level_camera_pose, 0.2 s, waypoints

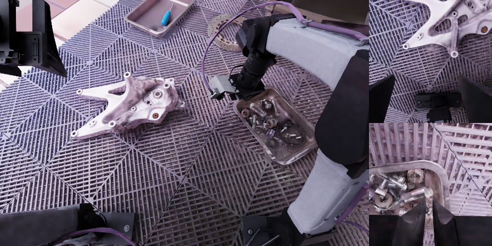R 195 494 331, -10 99 -5, -32 2 95, 8. L -283 255 243, 2 88 47, 100 -1 -3, 87. Camera 565, -1 90 44, 100 1 0
R549623333490599495468502595008 L429564311502588547600499497087

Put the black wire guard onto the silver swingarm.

R549623333490599495467502595008
